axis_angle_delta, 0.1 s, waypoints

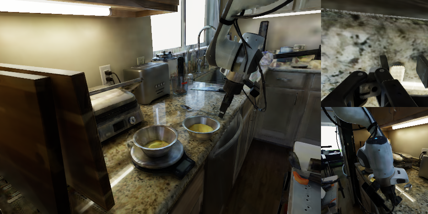R 413 -302 14, 25 2 -97, -10 99 0, 39. Camera 197 450 374, 56 -73 -39, -81 -59 -6

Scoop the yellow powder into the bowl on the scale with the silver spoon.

position: 0.6 -0.1 1.6; rotation: 0.13 0.16 0.98 0.5; gripper: 3.9
